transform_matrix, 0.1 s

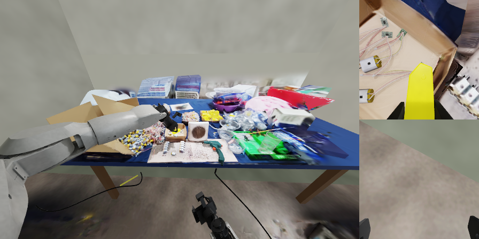R 444 -60 -243, 73 24 -63, 43 -89 15, 89. L 753 99 95, 31 -40 -86, -78 -63 1, 26. Base. Camera 148 61 520, 87 1 -48, 1 -100 0
right matrix: 0.531 0.426 0.733 0.444 0.379 -0.893 0.244 -0.060 0.758 0.148 -0.635 -0.243; gripper: 0.089
left matrix: 0.545 -0.780 0.308 0.753 -0.667 -0.626 -0.404 0.099 0.508 0.015 -0.861 0.095; gripper: 0.026
base: 0.000 0.000 0.000

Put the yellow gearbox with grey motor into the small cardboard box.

right matrix: 0.531 0.426 0.733 0.444 0.378 -0.893 0.245 -0.059 0.758 0.148 -0.635 -0.243
left matrix: 0.565 -0.755 0.333 0.779 -0.647 -0.656 -0.389 0.101 0.512 0.004 -0.859 0.096; gripper: 0.019
